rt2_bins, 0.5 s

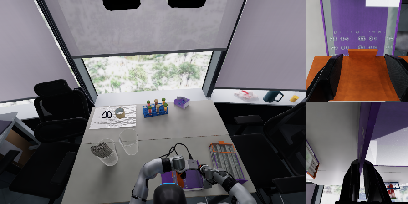R 256 -234 81, 46 2 -89, -3 100 1, 5. L 225 -114 130, -1 -23 -97, -100 -2 1, 56. Camera -48 46 1020, 69 -1 -72, -4 -100 -3

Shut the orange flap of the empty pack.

0 128 128 128 128 128 128 255 128 127 124 127 128 128 163
